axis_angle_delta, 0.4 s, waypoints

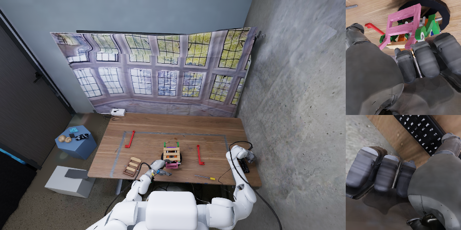R 464 -632 59, -25 -4 -97, -12 99 -1, 73, tips -63 -128 234, -59 -213 234, -23 -147 130, -4 -151 127, 16 -156 123. L 333 24 166, 5 -50 -87, 99 10 -1, 75, tips -78 124 224, -79 213 224, -30 149 127, -9 149 125, 11 154 120. Camera -87 5 1293, 65 0 -76, 2 -100 1

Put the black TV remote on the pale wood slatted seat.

right position: -0.2 0.2 -1.4; rotation: 0.98 0.20 0.06 0.6; gripper: 7.5; thumb: 0.0 -0.1 0.0; index: 0.0 0.0 0.0; ring: 0.0 0.0 0.0
left position: 0.0 -0.1 0.0; rotation: -0.50 0.58 -0.64 0.9; gripper: 7.8; thumb: 0.0 0.0 0.0; index: 0.0 0.0 0.0
